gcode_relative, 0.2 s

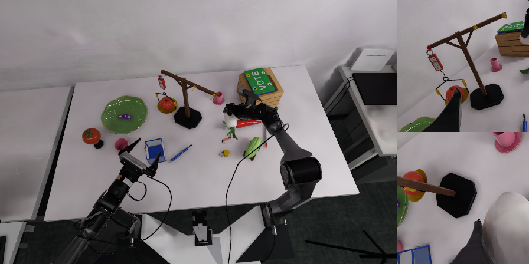R 414 -166 190, 55 42 -72, -10 -82 -56, 52. L 214 173 296, 86 -50 -11, -50 -76 -42, 82. Camera -148 1 1034, 49 -1 -87, -7 -100 -3

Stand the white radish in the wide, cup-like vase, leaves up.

T1 G91 G1 X-19.2 Y11.9 Z8.2 A4.1 B4.3 C0.2 S40.6
T2 G91 G1 X-0.2 Y-18.4 Z2.2 A0.3 B-4.4 C-3.3 S81.8
